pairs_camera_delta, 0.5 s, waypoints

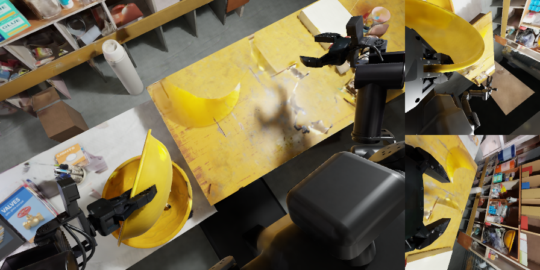R 395 -338 911, -65 -33 69, 60 -77 20, 103. L -147 153 658, 71 -35 61, 69 16 -71, 17. Camera 1153, 0 -26 -97

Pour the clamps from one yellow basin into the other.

L: position x=+54 y=-33 z=+48 rotation rx=+9.5 ry=-14.3 rz=+25.0 grip=-17
